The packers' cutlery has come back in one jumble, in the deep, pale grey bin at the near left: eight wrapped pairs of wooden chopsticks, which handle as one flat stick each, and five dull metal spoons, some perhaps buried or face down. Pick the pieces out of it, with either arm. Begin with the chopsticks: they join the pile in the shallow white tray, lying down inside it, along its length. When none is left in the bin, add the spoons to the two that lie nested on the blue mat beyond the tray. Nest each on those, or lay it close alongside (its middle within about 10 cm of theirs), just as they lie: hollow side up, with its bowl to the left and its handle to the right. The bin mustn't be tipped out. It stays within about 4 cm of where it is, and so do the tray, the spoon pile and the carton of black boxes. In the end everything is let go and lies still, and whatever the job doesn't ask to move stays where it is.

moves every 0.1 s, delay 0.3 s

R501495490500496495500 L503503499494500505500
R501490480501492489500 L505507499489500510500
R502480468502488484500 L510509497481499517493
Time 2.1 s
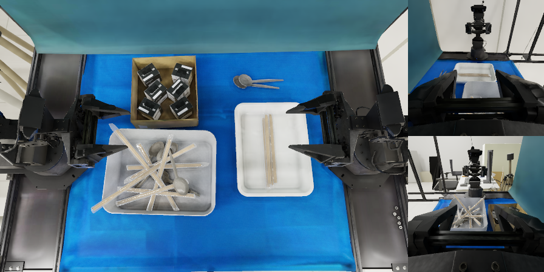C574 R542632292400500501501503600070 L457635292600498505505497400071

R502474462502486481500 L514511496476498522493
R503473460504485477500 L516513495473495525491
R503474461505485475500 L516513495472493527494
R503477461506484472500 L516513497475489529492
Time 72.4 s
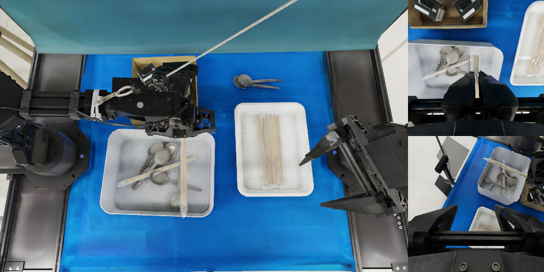C574 R544616264433570473462499593070 L483664299500599512600499504005

L505494500500501497497
L503495499
L502496500
L501497500
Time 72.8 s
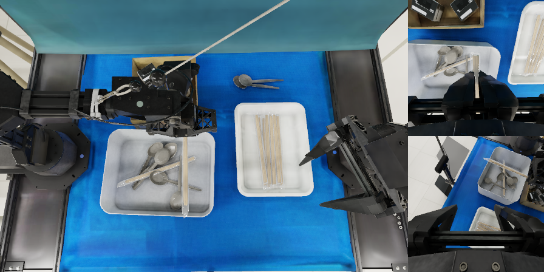C574 R544616264433570473462499593070 L484663299502599512600497504005

L500498500
L500498500
hold
hold
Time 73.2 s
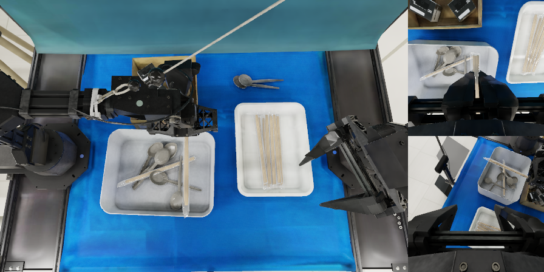C574 R544616264433570473462499593070 L485662299504599512600496503005

L510502502501500498497
L520507505502500497497
L539516511504500495497
L552524516505500494497
L560528520505500493497
L563528522505499493497
L565529523506499492497
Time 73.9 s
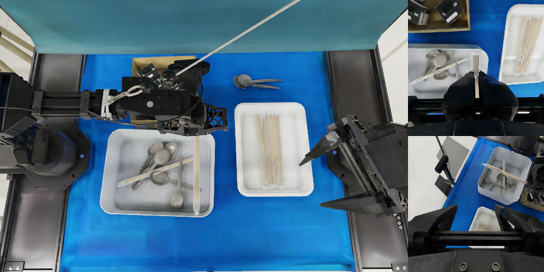C574 R544616264433570473462499593070 L494664301509599514600490502005

L565528521506500492497
L561535521506500492497
L556540520506500492497
L541551519504499495497
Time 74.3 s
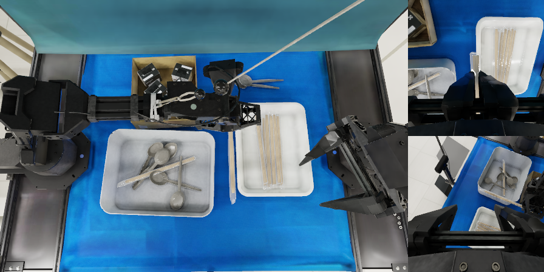C574 R544616264433570473462499593070 L516673308519596521598481501005

L528557515502499497497
L515551512
L509540509
L506529507
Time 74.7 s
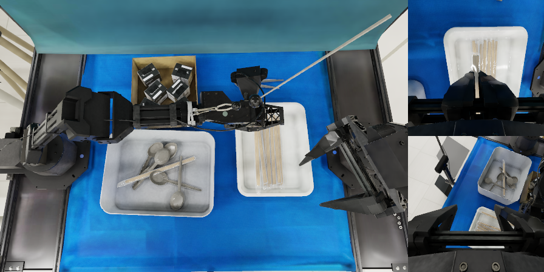C574 R544616264433570473462499593070 L534689314526593526596474499005

L505523506
L503513505501499499523
L502505504500499499523
L501500504500499500516
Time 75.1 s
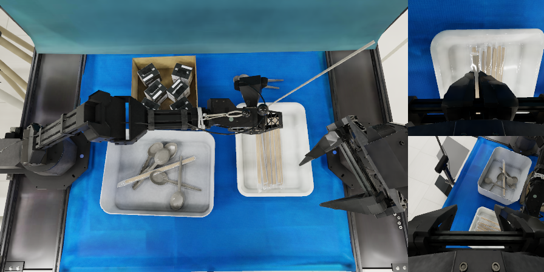C574 R544616264433570473462499593070 L537703316526593526596473499005

L500501503
L500500503
hold
hold
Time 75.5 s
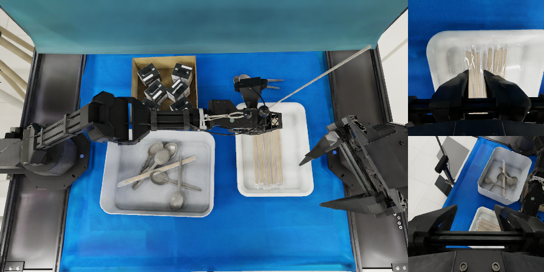C574 R544616264433570473462499593070 L538705317526593526596473500026

L498487500
L495475498
L491449493
L488425489
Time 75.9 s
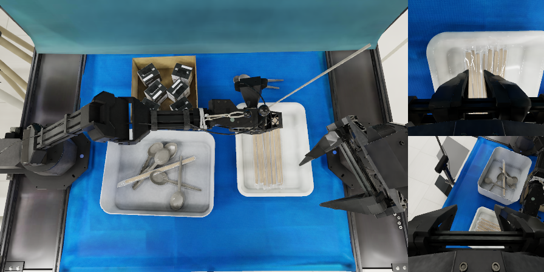C574 R544616264433570473462499593070 L538705317526593526596473500026

L470427481
L453440474
L441463465499516508500
L435479462498529518500
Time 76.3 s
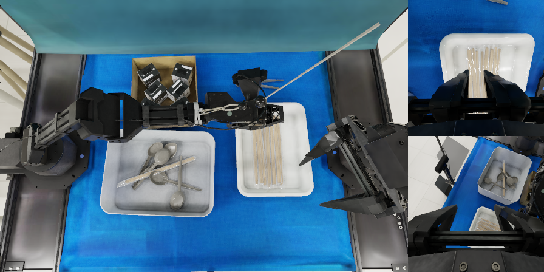C574 R544616264433570473462499593070 L534691317525593526597474502026

L429493463497535522500
L424498463495535522500
L423499462493536521500
L422500462491536520500
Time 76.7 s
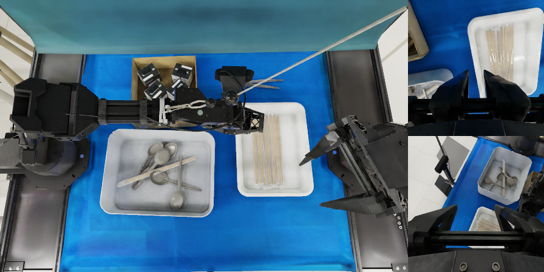C574 R544616264433570473462499593070 L517679308520595522597482486026

L422501461489537519505
L421502463488537518505
L422504463486538517500
L423508463484539518500
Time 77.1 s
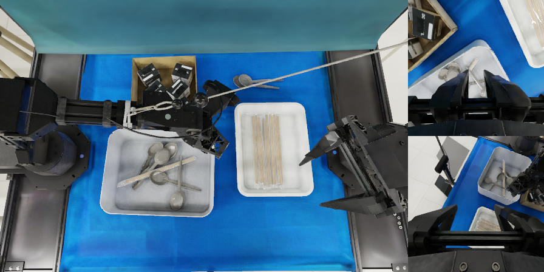C574 R544616264433570473462499593070 L491678297502600509583503445026

L427518466489526512500
L430526468494513506500
L445528474498505503500
L457526481499502503500
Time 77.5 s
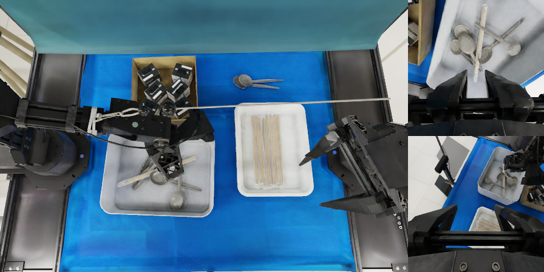C574 R544616264433570473462499593070 L463678283483598495543503410031

L474519489499501503500
L485511494499500503500
L491507496
L492507497500500503500
